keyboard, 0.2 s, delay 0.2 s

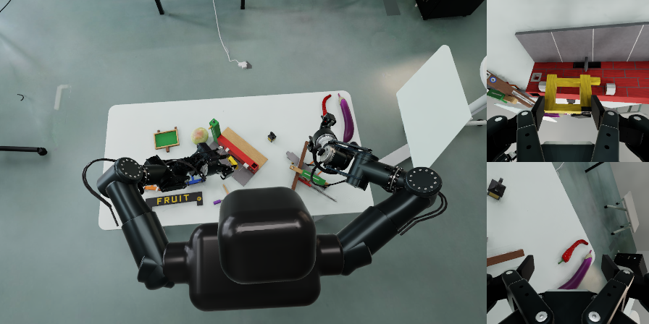R 278 990 470, 4 70 71, 42 -66 63, 87. L -64 1106 368, 62 69 37, -61 12 78, 59. Camera 1214, -1 95 31, 100 1 0

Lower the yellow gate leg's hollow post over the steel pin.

L> d2 f4 w2 e1 j1 x40
